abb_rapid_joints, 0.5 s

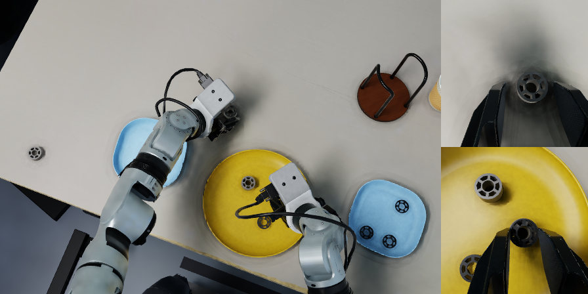R joints -42 -23 27 -6 -1 70 43, 323 -19 34, 35 53 -77, 83 -56 -1, 23. L joints -61 21 -18 61 -13 25 -28, 441 134 11, 65 -35 -68, -46 -89 1, 42. Camera 89 -7 1017, 27 12 -96, 41 -91 0
T_ROB_R: MoveAbsJ [-42.2,-22.7,26.8,-5.5,-0.7,70.5,43.5], vmax, fine, tool0;
T_ROB_R: g_MoveTo 23.4;
T_ROB_L: MoveAbsJ [-60.7,20.9,-17.9,60.9,-13.0,25.3,-27.5], vmax, fine, tool0;
T_ROB_L: g_MoveTo 42.0;

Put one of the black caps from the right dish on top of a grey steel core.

T_ROB_R: MoveAbsJ [-42.3,-22.7,26.8,-5.5,-0.7,70.5,43.5], vmax, fine, tool0;
T_ROB_R: g_MoveTo 36.0;
T_ROB_L: MoveAbsJ [-60.7,20.8,-17.9,61.0,-12.9,25.2,-27.6], vmax, fine, tool0;
T_ROB_L: g_MoveTo 16.6;
